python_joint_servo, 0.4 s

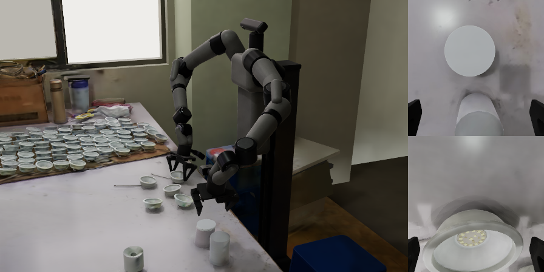R joints -55 32 -93 -105 -74 -19 -52, 322 -4 28, 25 8 -96, -33 95 0, 90. L joints -35 71 -35 -53 4 -41 -78, 375 518 144, -3 -30 -95, -100 6 1, 89. Camera 845 1693 849, -33 -88 -34, -94 35 0
right.servo_j([-0.957, 0.566, -1.623, -1.828, -1.285, -0.324, -0.912])
right.gripper.move(0.090)
left.servo_j([-0.619, 1.241, -0.607, -0.926, 0.065, -0.719, -1.367])
left.gripper.move(0.089)

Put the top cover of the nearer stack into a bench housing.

right.servo_j([-0.980, 0.585, -1.622, -1.869, -1.265, -0.321, -0.918])
